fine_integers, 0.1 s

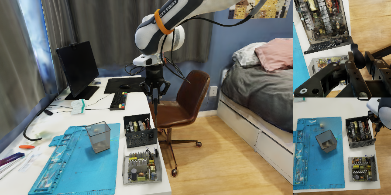R 596 137 223, -4 -1 -100, -45 -89 3, 20. Camera -1 456 535, 83 -38 -40, -43 -90 -2
59644,13684,22339,30344,-7169,-608,2048

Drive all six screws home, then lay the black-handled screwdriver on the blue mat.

59800,14263,19980,30425,-7894,-574,28
